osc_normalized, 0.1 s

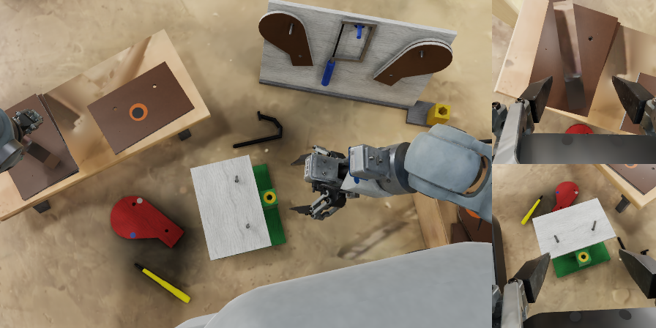R 263 -74 282, 17 59 -79, 96 -26 0, 80. L 477 412 230, 30 15 -94, 60 -80 6, 69. Camera 112 45 1191, 22 -5 -97, -21 -98 0

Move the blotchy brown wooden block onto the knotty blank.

[0.000, 0.000, 0.000, 0.000, 0.000, 0.000, -0.58, 0.015, 0.000, -0.004, 0.008, -0.005, 0.007, -0.39]
